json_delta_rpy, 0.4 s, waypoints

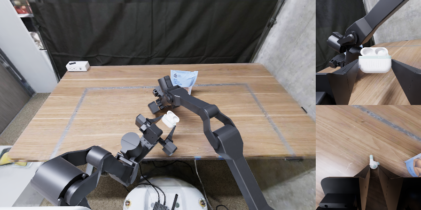R 586 27 16, 61 21 -76, 50 -85 17, 14. L 349 17 144, 74 -67 5, -63 -72 -28, 56. Camera -15 51 631, 69 0 -73, -1 -100 -1

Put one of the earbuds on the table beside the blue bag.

{"right": {"position": {"x": 1.3, "y": 0.0, "z": -3.9}, "rotation": {"roll": 0.3, "pitch": -0.4, "yaw": -0.2}, "grip": 0.32}, "left": {"position": {"x": 0.0, "y": 0.0, "z": -0.1}, "grip": 0.19}}
